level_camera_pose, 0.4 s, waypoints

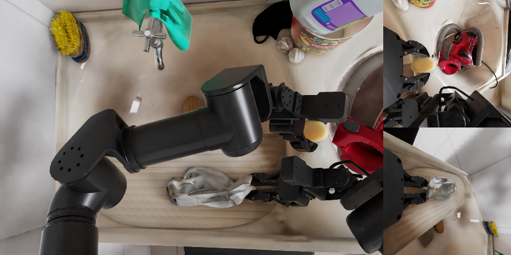R -10 865 -64, -84 53 -9, 10 32 94, 13. L 148 818 71, 51 84 -19, -17 -12 -98, 54. Camera 850, -16 98 10, 99 16 0
R497716234416553491510532594013 L537704268551584481483488402054

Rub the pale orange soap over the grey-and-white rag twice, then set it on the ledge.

R497716234415553492510532594004 L539706266549585480479489403013
